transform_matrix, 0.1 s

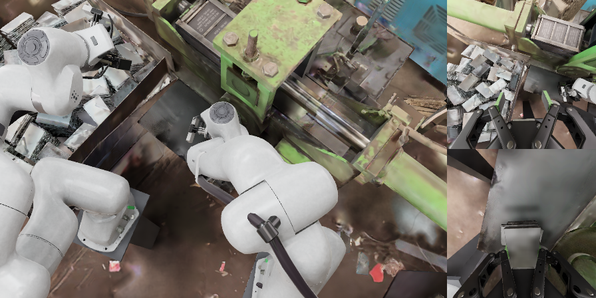R 314 25 37, 1 -1 -100, 99 14 1, 57. L 347 363 389, 47 -2 -88, 1 -100 3, 88. Camera -65 -118 1379, 27 10 -96, 36 -93 0
right matrix: -0.139 0.990 0.013 0.314 0.990 0.139 -0.006 0.025 -0.008 0.012 -1.000 0.037; gripper: 0.057
left matrix: 0.881 0.013 0.473 0.347 0.024 -1.000 -0.017 0.363 0.472 0.026 -0.881 0.389; gripper: 0.088

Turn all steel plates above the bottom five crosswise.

right matrix: 0.009 1.000 0.002 0.311 1.000 -0.009 -0.006 0.024 -0.006 0.002 -1.000 0.031; gripper: 0.016
